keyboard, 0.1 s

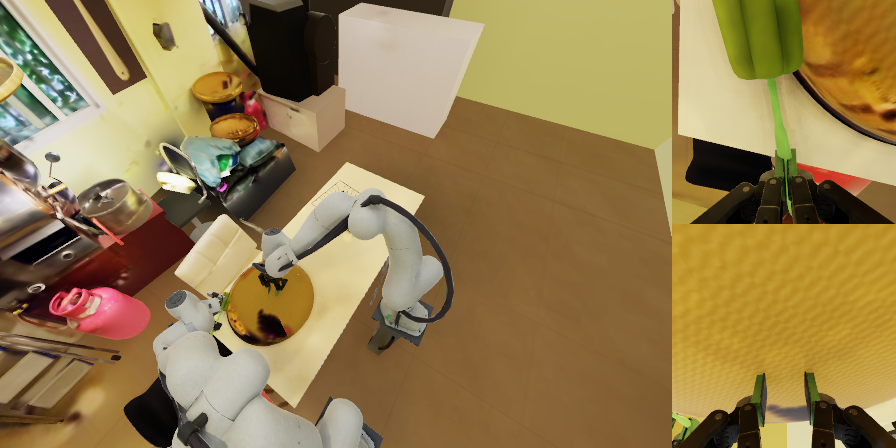R -306 1125 389, -13 90 -41, 96 2 -26, 38. L -554 1149 230, -3 100 -6, 97 1 -26, 5. Camera 1184, 0 82 57, 100 0 0

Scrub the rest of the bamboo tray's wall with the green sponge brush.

R> x1 L> d9 s10 q3 x5
